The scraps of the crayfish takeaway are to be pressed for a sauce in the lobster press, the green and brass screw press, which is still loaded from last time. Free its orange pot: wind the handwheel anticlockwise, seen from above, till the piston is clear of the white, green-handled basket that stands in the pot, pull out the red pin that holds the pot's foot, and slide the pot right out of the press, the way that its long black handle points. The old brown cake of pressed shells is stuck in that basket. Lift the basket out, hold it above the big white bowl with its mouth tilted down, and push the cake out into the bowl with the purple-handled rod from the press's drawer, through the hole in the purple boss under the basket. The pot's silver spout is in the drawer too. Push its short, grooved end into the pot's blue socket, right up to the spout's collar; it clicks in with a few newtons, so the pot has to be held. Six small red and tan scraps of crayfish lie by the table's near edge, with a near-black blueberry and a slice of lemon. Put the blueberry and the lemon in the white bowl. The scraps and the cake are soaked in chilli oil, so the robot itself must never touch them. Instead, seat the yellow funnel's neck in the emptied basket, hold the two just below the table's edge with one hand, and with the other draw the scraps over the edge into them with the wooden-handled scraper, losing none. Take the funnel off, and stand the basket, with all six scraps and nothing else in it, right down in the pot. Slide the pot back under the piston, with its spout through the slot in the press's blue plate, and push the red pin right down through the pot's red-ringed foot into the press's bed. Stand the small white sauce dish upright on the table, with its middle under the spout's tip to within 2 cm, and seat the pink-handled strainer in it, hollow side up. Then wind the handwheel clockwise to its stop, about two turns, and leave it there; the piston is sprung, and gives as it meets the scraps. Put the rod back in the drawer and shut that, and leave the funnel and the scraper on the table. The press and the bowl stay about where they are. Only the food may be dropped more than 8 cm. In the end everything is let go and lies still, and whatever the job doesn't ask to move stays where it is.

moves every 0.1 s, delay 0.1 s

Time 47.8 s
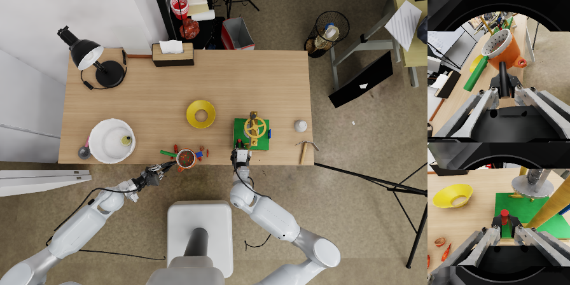C583 R532759292502555583600502496016e601706176 L449754262574544551529549417017e338689159

Re499505499
hold
hold
hold
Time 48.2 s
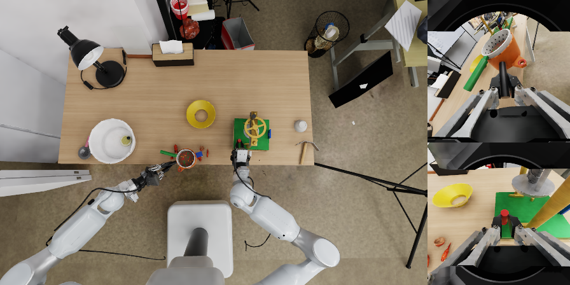C583 R532759292502555583600502496016e601706176 L449754262574544551529549417017e338689159

R500501500500500500519
R500501500500500500519
R500501500500500500516
R499498500500500500505
R499498501
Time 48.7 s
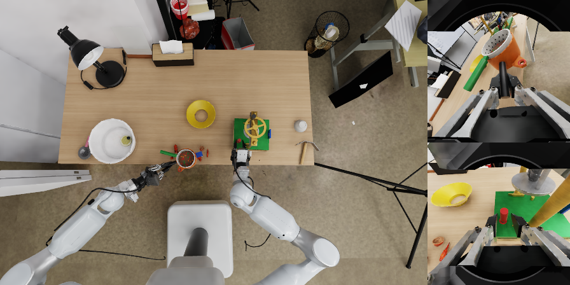C583 R532760292503556583600501496033e601707176 L449754262573544551529549417017e338689159

hold
hold
R500491487
R500484474
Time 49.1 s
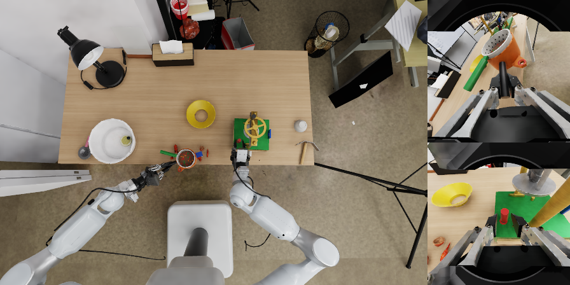C583 R532759290503556583600501495033e601706175 L449754262573544551529549417017e338689159

R502483467497500496500
R504487465494501492500
R502489477496501494500
R503492477494500493500
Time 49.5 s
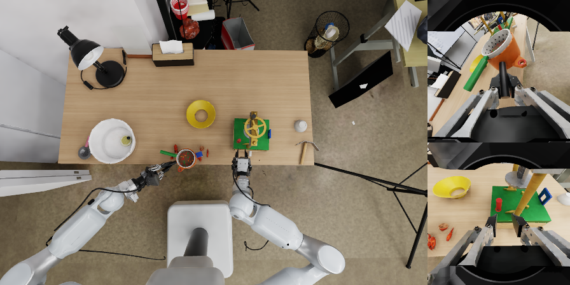C583 R534754278508561579600494494033e603703172 L449754262574544551529549417017e338689159

R510495470491502489500
R506493479495501492500
R503499486494500492500
R509507484490502489500
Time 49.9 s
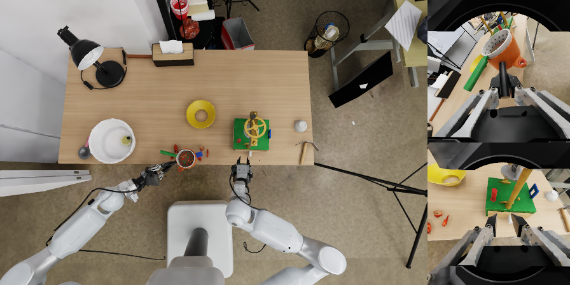C583 R538754268519567571598480493033e602701175 L449754262573544551529549417017e338689159

R509513492490502488500
R508516500491502489500
R507515503493502492500e490466525
R509508506496501492500
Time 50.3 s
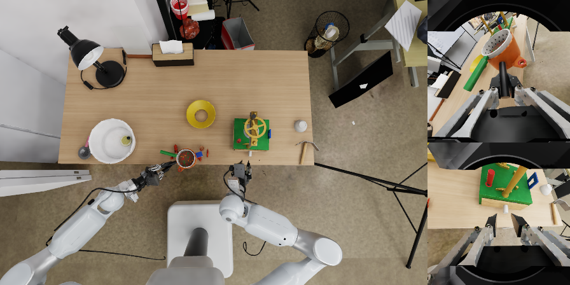C583 R541760266531572562594465494033e599697183 L449754262574544551529549417017e338689159

R507509504496501494500
R505509503496501495500
R505506504497501496500
R505506503498501497500
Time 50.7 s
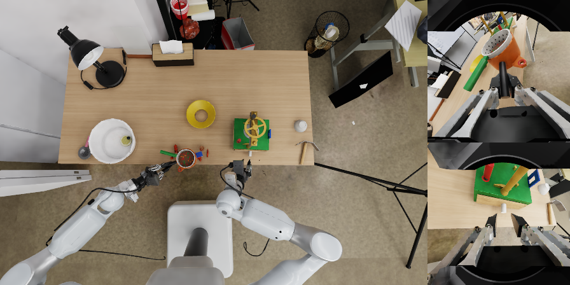C583 R542763267536574557591459495033e595690189 L449754262574544551529549417017e338689159

R505506503498501497500
R504507502497500496500e491482511
R503505502498500497500e491479511
R503501502
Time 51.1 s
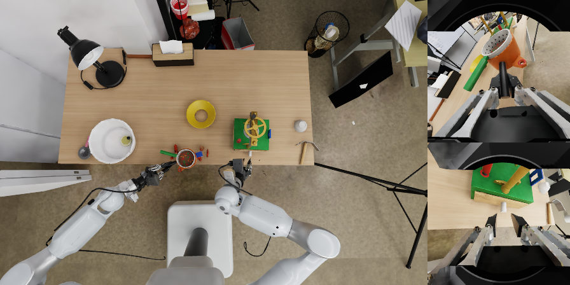C583 R544766268539574555589455496033e593686192 L449754262574544551529549417017e338689159

R502500501
hold
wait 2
R504508507
R508516514
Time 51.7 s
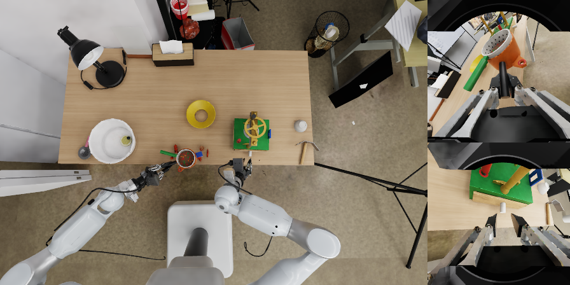C583 R544766269539574555589455496033e592684193 L449754262574544551529549417017e338689159

R512520515
R512520512e495495505
R509515509e494490506
R508509508
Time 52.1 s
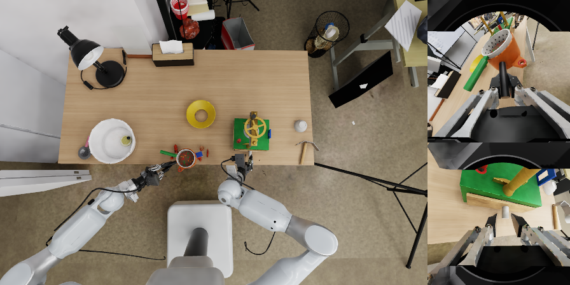C583 R548774274539574554589455497033e591684194 L449754262574544551529549417017e338689159

R505503505500500499467
R502501501500500499467
R500501500500500500477
R501500500500500500484
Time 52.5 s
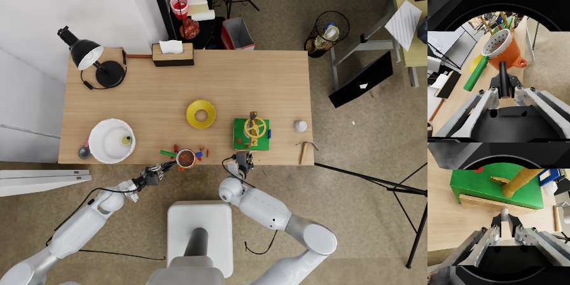C583 R549775275540574555589455496017e590683195 L449754262574544551529549417017e338689159

R501500500500500500484
R500500500500500500484
R500500492
R500500485
R499500475
R499500469e505491493
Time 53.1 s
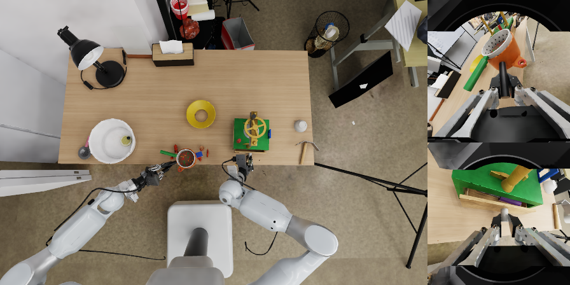C583 R549775270540574555589455496017e592682193 L449754262574544551529549417017e338689159

R499500465e505490493
R499500467
R499500478
R500500482
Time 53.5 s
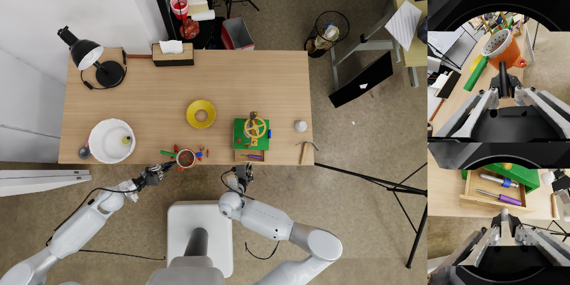C583 R548775259540574555589455496017e593680191 L449754262574544551529549417017e338689159

R500500482e499489500
R500500482e497485502
R500500486
R500500490
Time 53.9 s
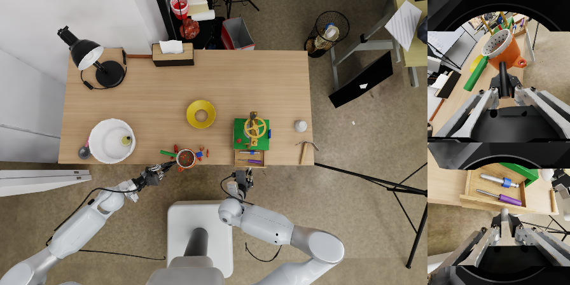C583 R548775253540574555589455496017e593677191 L449754262574544551529549417017e338689159

R500500491
R500500491e494486504
R500500491e492482506
R501500492
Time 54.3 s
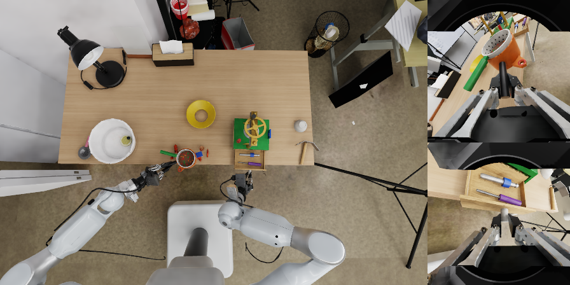C583 R548775250540574555589455496017e593674191 L449754262574544551529549417017e338689159

R501500492
R501500494e496492503
R501500496e495492503
hold
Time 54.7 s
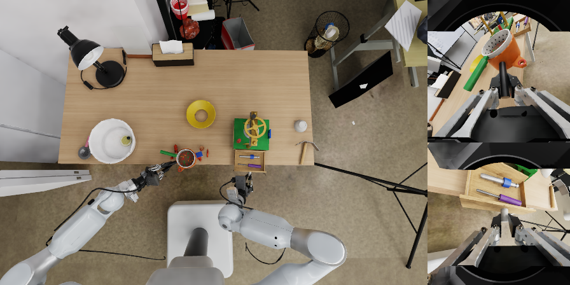C583 R548775248539574555589455496017e591671192 L449754262574544551529549417017e338689159

hold
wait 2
R501500499500500499516
R501500500500500499516
R501500500500500500514
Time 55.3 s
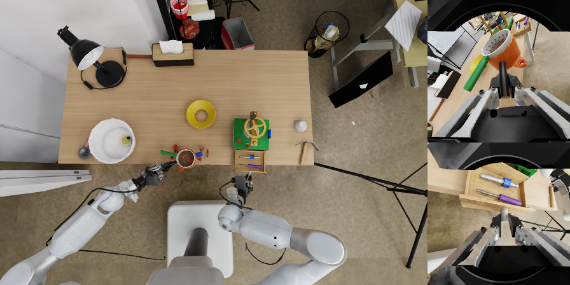C583 R548775248540573555589454496028e591670192 L449754262574544551529549417017e338689159

R499500501500500501505
R499500501
hold
hold
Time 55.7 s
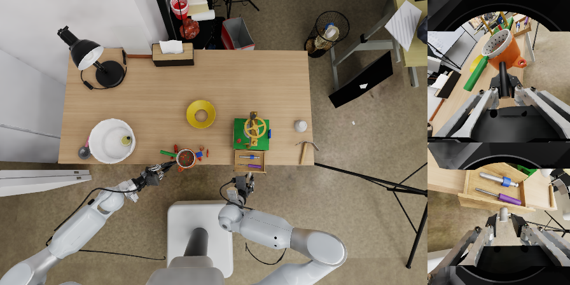C583 R548775248540574555589454496032e591669191 L449754262574544551529549417017e338689159

R499486498 L501500500500499500490
R499472494 L501500499500498500490
R498470503500499501500 L502500497500498500490
R498476512499498503500e501473488 L502501497500498500490
R500487526499498505500e499476490 L501501498500497500490
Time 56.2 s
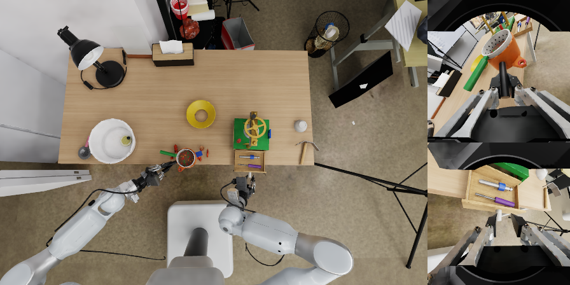C583 R547766248537576553590457499032e593665187 L449754262572544554531549418017e338689158

R503494536498498505500 L501501498
R504500532497499505500 L501501497499498500490
R504500531498499505500 L501501498
R502501529498499505500 L501501498
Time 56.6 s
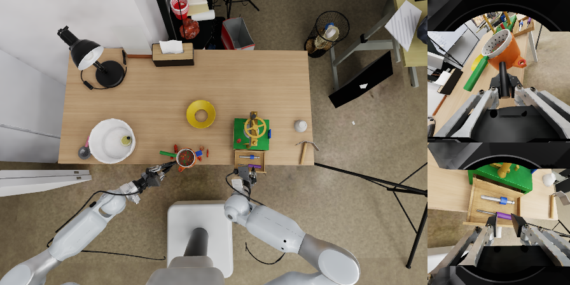C583 R547765260529581551593464504032e593660185 L449754262571544555533549419017e338689158

R503500526499499504500 L501501499
R502500521499499503500 L500501499500498501490
R502501514
R501501507493481489500 L502500497
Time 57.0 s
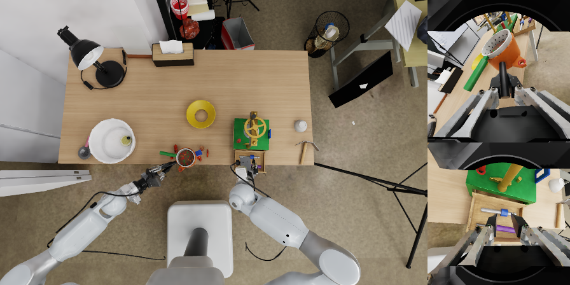C583 R547765269525583551595468506032e593659185 L450754261570545556534549419017e338689158

R500501501487462477500 L501501499500498500490
R503500500486457472500 L500501499
R503500499487457472500 L500501498500497500490
R504500498487457471500 L500500498500497500490
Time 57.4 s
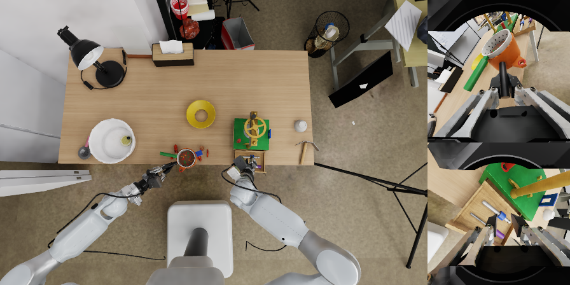C583 R546766270523583550557446563032e585650187 L450754261568544558536549420017e338689157

R509498498487457470500e442442509 L502500497500497500490
R508500497486457470500e436449508 L501500498
R509498498486457470500 L501500498500498500490
R508499498487457470500 L500500499500497500490
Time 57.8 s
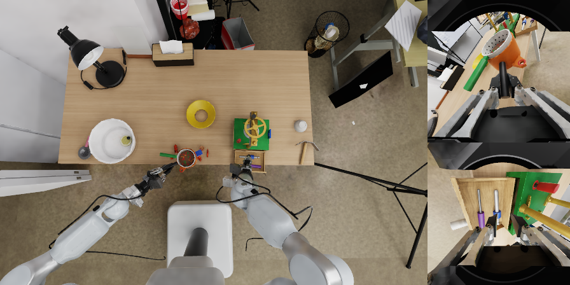C583 R547765270525583551482453586032e561630191 L450754261567544560538549422017e338689157

R508499499487457470500 L500501498500497501490
R507500498486457471500 L501501497499497501490
R507499499486457471500e465491501 L501500498
R507498500487457471500e476495500 L501499498500498500490
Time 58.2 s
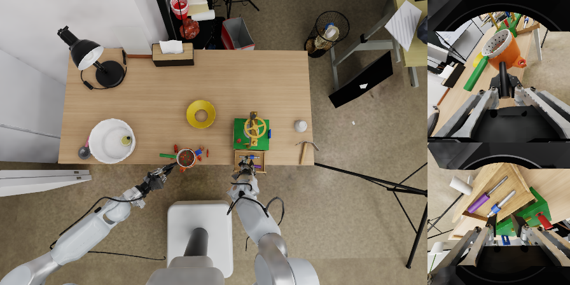C583 R548764271526582552419490557032e539622193 L451754260565545562541548422017e338689157

R503499500487457472500 L500499499501497500490
R503499499487456472500 L501500498
R504499500486456471500e479499501 L501501497500498500490
R506499499486457471500e491500500 L500501498500497500490
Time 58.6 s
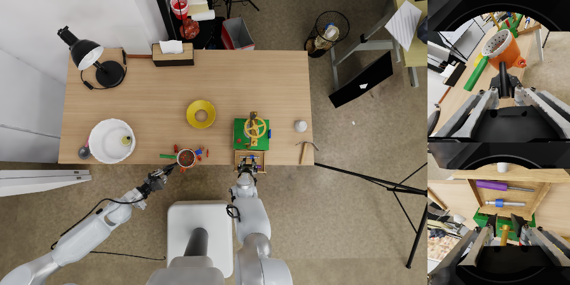C583 R547764271526581552406535493032e527620194 L451754260563544564543549424017e338689156

R501499501487457473500 L500500498500497501490
R501500499487457473500 L501500498500497501490
R503500499487457472500e503500500 L501499498
R502501498486457472500e508500501 L502500497500498500490
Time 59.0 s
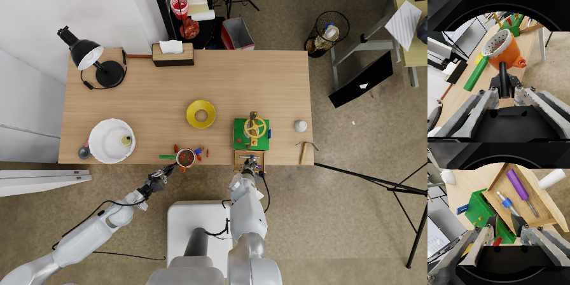C583 R547764272525581554452558434032e523620194 L451754259561544566545549426017e338690156

R499502498486457473500 L501500498
R499501498486475485500 L501500498500498500490
R502500496485494494500e512499499 L501500498500497500490
R502494502486500497500e519500500 L501501497
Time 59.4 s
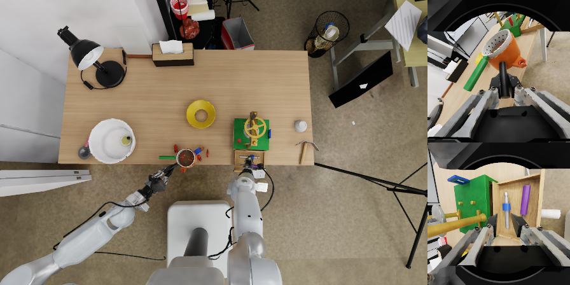C583 R547765269526586544496547412032e524620194 L451754259559544568548549427017e338690156

R497493504486500499500 L502501497500498501490
R498494504486499498500 L501500498500497501490
R500496503486499497500e509508509 L502499497
R501498503493500498500e514506507 L502499498
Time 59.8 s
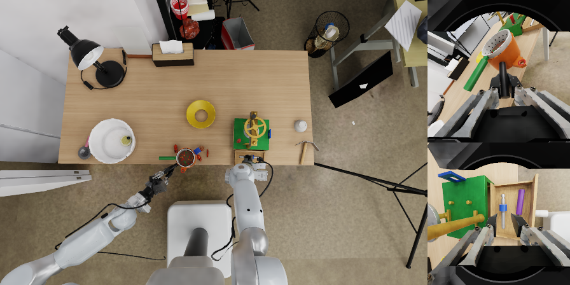C583 R547763268529592525498526404032e527621195 L451754258557544569550549428017e338690157

R497500504
R498502500
R500502499
R500502499
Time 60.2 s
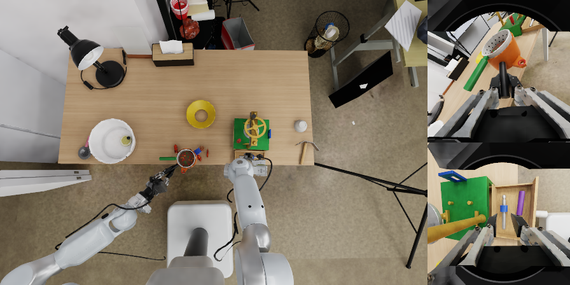C583 R546763270529593524497526404032e529622196 L451754258557544569550549428017e338690157

hold
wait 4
R504512502
R507523505500502500500
R509528504e526522518
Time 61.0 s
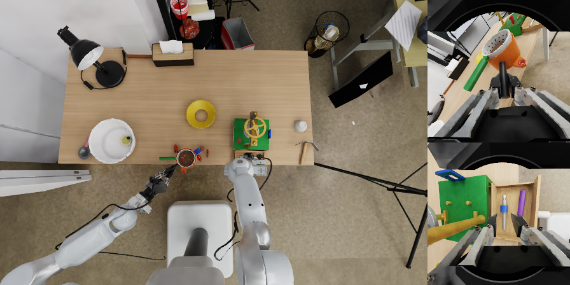C583 R547768270529593524496526404032e532625198 L451754258556544570550549428017e338690157

R510525506e533522516
R504519505
R502514504
R502506503500500500467e512508504
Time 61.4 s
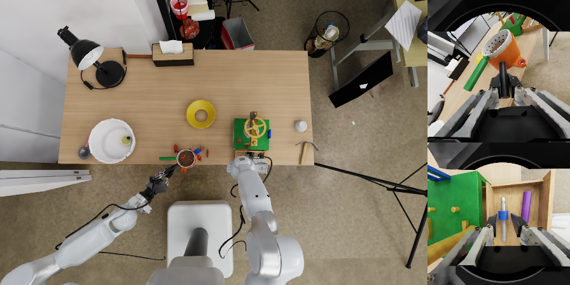C583 R550775272529593524495526404032e539631203 L451754258556544570550549428017e338690157

R501502501500500499467e511505501
R498500500500500500478
R498500500499499500478
R500500500499500500478
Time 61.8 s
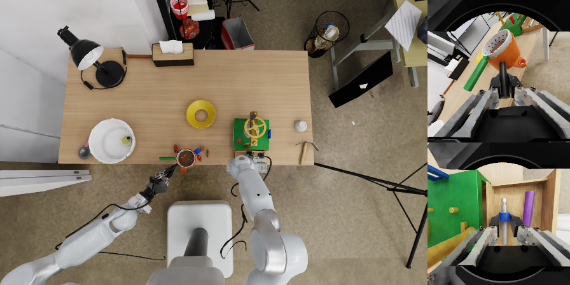C583 R550776272529593523496526403023e541632203 L451754258556544570550549428017e338690157

R501485500
R501470500
R500460503
R500460502e511480478
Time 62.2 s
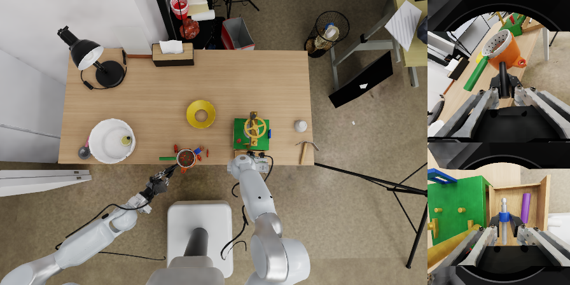C583 R550767272529593522495525403023e542629200 L451754258556544570550549428017e338690157

R501475501e513489486
R499491501
R499499500
hold
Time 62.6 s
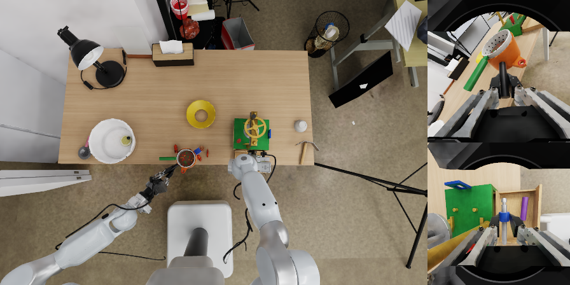C583 R551761272530593523495525403023e545625196 L451754258556544570550549428017e338690157

hold
R496496499502506505490
R493494499503512510490
R492492500504514513490
R491492501504514513490
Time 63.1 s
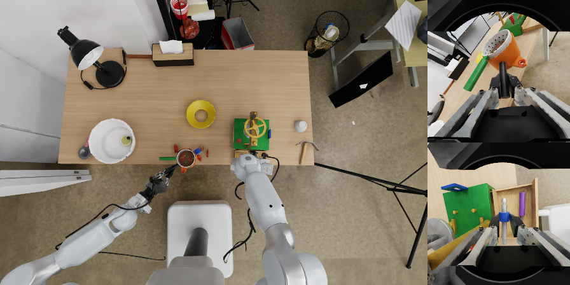C583 R548760272522595522479526406023e550625193 L451754258556544570550549428017e338690157

R492492501504514512490
R492493500504514512490e509496490
R492493500503514512490e504494490
R495493500503514511490
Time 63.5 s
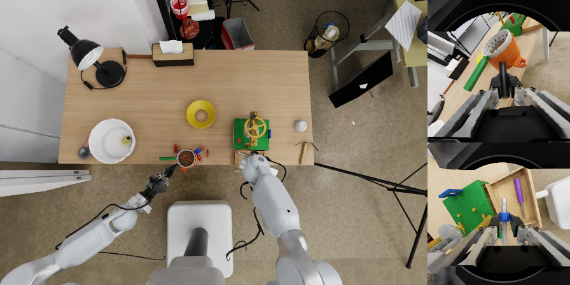C583 R544757272509597523455525414023e557624189 L451754258556544570550549428017e338690157

R495493500504515512490
R493493499504515512490e508495488
R491493498503514512490e502493489
R495493499503513511490
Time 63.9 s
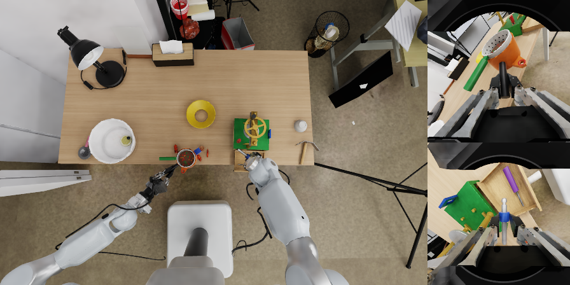C583 R541754272497596527434519427023e562624185 L451754258556544570550549428017e338690157

R495494499503514512490
R494494498503515512490e510497487
R492493498503515512490e506496488
R494494499503514511490
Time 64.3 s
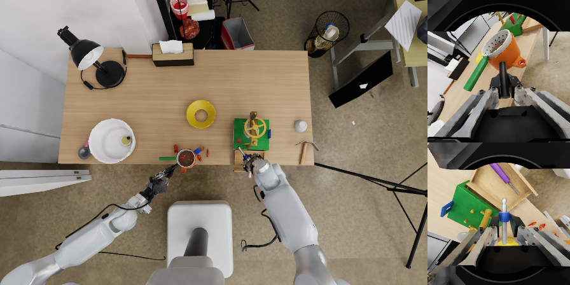C583 R538752272487593534418508444023e566623180 L451754258556544570550549428017e338690157

R493495499502514511490
R492496499501515510490
R490496501500515510490
R488497502500514510490
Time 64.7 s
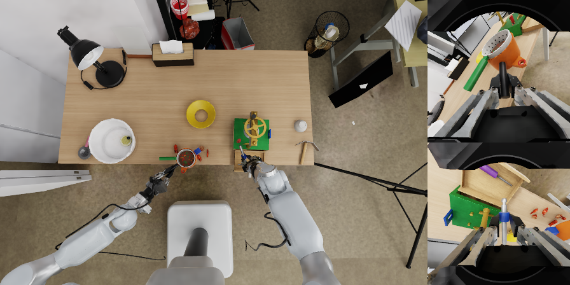C583 R535750272480590538407495463023e569623177 L451754258556544570550549428017e338690157

R487497504499514509490e496498501
R486498504498515508490e492497504
R487500505497515506490
R486502504495514507490
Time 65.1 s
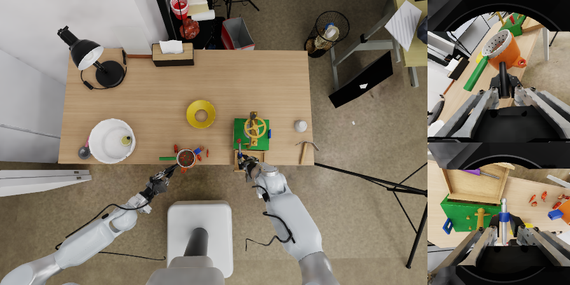C583 R530749274478589541403483485023e568623178 L451754258556544570550549428017e338690157

R484502506494514507490
R485502509494515506490
R482503509493515505490
R482504509492514505490
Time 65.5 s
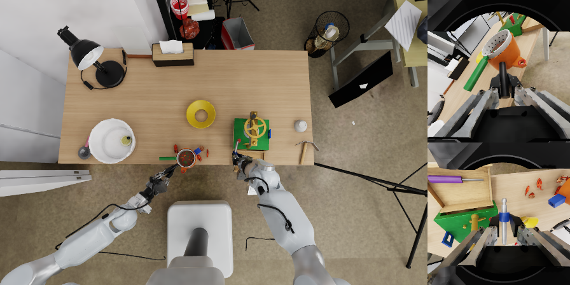C583 R524750276478590537404473509023e563623183 L451754258556544570550549428017e338690157

R481504511491514505490
R482504513491514504490
R481504513491514504490
R481505513490515505490e490513520
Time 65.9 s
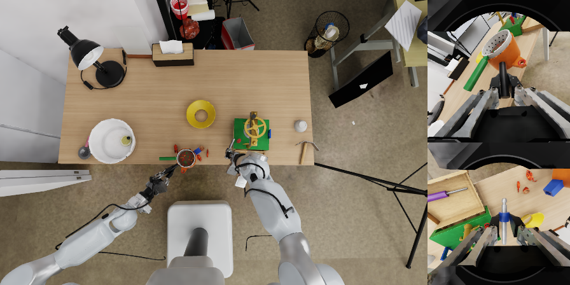C583 R516752279478593529411469534023e556625191 L451754258556544570550549428017e338690157

R481506513490515505490e495517521
R479505514490514505490
R479504514490514505490
R479504514490514505490e497521520
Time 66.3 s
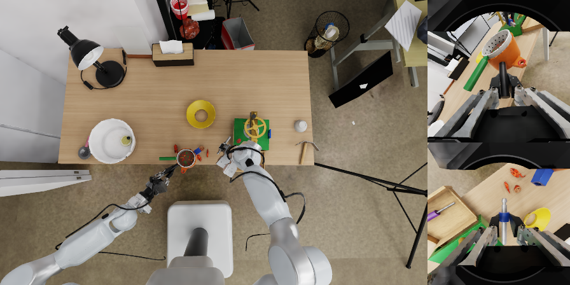C583 R508754283476595519424469557023e552631198 L451754258556544570550549428017e338690157

R481505514490515505490e502525520
R479505514490515506490
R487503510495508503490
R489502507496506502490
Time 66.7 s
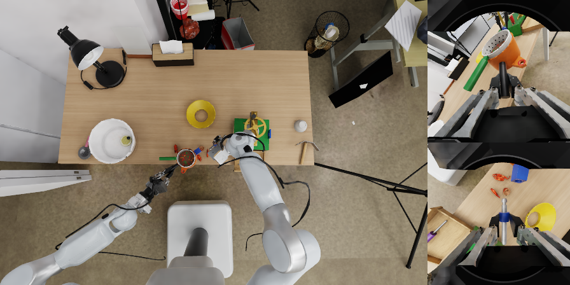C583 R502756287473596511437473573023e551638205 L451754258556544570550549428017e338690157

R488502504495508502490e503514508
R487503505495507502490e504516509
R491502503497504502490
R494501501
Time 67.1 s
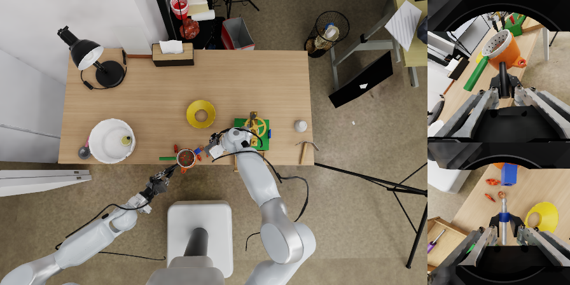C583 R498757288471595508445477580023e551642207 L451754258556544570550549428017e338690157

R494500497
R492500495
R491499496e505503500
R491499497e506504500
